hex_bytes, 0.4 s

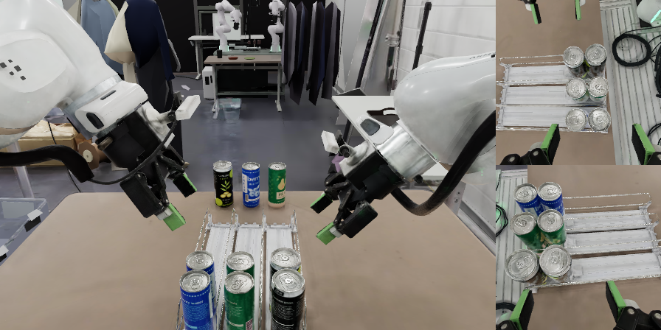R 119 363 516, -67 74 4, 5 -1 100, 81. L -99 291 455, 54 84 -3, -5 0 -100, 81. Camera 567, -1 43 90, 100 1 0

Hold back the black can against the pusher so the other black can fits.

8037FF8067F98067FF0007FA7FF7FC800800800000
